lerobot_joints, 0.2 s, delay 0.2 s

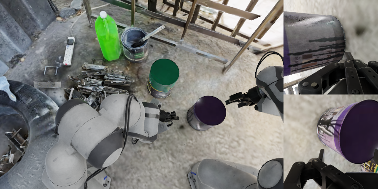R joints -13 -19 -21 -146 15 111 -38, 328 -435 226, -2 45 -89, 7 89 45, 88. L joints -30 21 -18 -137 -125 143 67, 310 -178 66, 2 -83 -56, -7 55 -83, 0. Camera 37 50 1124, 38 -3 -93, -5 -100 1
{"right_j1.pos": -13.3, "right_j2.pos": -19.4, "right_j3.pos": -21.4, "right_j4.pos": -145.8, "right_j5.pos": 15.3, "right_j6.pos": 111.5, "right_j7.pos": -38.2, "right_grip.pos": 100, "left_j1.pos": -30.5, "left_j2.pos": 20.6, "left_j3.pos": -17.7, "left_j4.pos": -136.6, "left_j5.pos": -124.5, "left_j6.pos": 143.3, "left_j7.pos": 67.1, "left_grip.pos": 0}

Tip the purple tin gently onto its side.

{"right_j1.pos": -13.1, "right_j2.pos": -21.8, "right_j3.pos": -21.0, "right_j4.pos": -148.5, "right_j5.pos": 13.8, "right_j6.pos": 113.9, "right_j7.pos": -42.0, "right_grip.pos": 100, "left_j1.pos": -32.1, "left_j2.pos": 24.0, "left_j3.pos": -17.6, "left_j4.pos": -132.9, "left_j5.pos": -125.9, "left_j6.pos": 146.2, "left_j7.pos": 70.9, "left_grip.pos": 0}
